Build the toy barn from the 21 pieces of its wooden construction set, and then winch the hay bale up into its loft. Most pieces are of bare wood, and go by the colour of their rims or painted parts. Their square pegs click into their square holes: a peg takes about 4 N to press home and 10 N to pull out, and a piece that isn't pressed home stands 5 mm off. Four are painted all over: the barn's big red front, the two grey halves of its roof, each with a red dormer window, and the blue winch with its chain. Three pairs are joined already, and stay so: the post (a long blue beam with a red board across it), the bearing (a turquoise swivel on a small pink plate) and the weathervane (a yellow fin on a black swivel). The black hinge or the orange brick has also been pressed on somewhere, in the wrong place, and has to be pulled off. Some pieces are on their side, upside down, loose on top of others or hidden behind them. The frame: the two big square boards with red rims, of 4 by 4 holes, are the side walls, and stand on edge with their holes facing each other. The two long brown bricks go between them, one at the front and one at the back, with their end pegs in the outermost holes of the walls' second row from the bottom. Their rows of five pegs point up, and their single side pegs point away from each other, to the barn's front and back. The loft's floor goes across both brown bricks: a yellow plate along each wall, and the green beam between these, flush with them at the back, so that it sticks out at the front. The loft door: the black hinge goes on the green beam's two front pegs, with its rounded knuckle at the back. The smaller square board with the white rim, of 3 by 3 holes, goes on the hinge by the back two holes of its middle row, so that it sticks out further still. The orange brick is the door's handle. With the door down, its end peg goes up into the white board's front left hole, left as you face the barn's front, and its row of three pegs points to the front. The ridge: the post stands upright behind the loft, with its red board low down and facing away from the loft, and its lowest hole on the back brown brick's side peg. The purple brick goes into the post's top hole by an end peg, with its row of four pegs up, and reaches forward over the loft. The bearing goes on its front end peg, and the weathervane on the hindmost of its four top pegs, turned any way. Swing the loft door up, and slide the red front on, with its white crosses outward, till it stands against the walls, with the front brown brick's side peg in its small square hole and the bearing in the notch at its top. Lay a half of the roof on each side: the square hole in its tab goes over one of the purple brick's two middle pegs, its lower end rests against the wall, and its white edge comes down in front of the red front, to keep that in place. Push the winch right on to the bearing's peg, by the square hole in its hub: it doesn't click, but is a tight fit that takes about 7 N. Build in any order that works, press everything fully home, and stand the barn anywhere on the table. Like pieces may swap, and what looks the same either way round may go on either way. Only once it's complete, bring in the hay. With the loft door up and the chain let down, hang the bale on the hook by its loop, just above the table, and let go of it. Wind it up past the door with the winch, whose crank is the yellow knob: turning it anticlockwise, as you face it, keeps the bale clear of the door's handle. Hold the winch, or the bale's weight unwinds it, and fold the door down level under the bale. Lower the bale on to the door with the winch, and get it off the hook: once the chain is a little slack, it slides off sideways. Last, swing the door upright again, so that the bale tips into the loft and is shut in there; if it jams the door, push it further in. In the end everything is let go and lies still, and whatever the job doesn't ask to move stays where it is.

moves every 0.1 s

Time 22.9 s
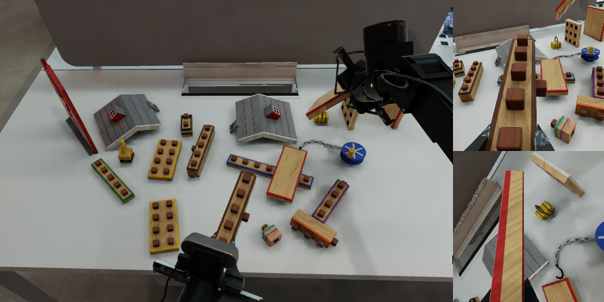C550 R560619389498567574554563445015 L497634313534514593593506464031

R471500485494502518490 L527478493504502500490
R469500482493503520490 L527478504503501501490
R468500480491504520490 L517486505
R468501479490505520490 L507494502
R469503477488506520490
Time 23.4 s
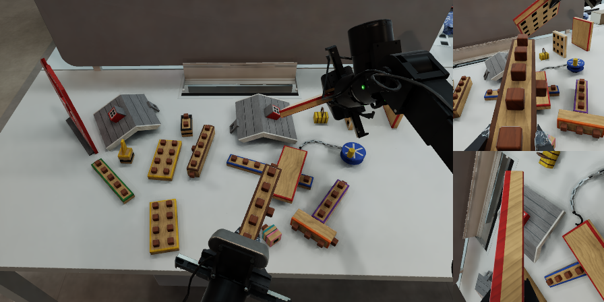C550 R547619382483571568529570434015 L506628312537512592592508462031

R470501477488506520490 L501498500
R471500476488506519490 L501497500
R471499475487506519490 L501497500
R472499474486506519490 L500498500
R473500473485507518490
